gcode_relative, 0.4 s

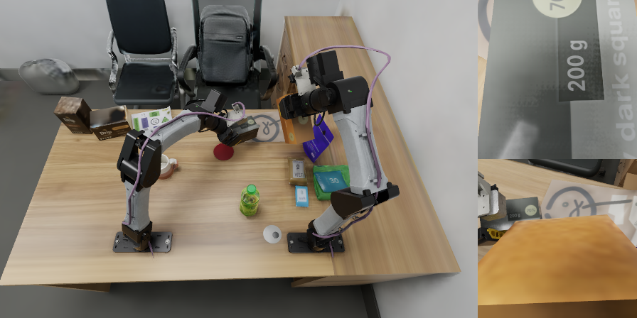R 323 -192 364, 54 24 -81, 35 -94 -4, 58. L 398 -10 121, 25 -55 -80, -90 -43 2, 61. Camera -195 -10 945, 50 -2 -87, 0 -100 2

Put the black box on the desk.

T1 G91 G1 X0.0 Y0.0 Z0.0 A0.0 B0.0 C0.0 S52.8
T2 G91 G1 X-15.0 Y-101.1 Z-16.9 A-0.6 B0.3 C-7.3 S55.4
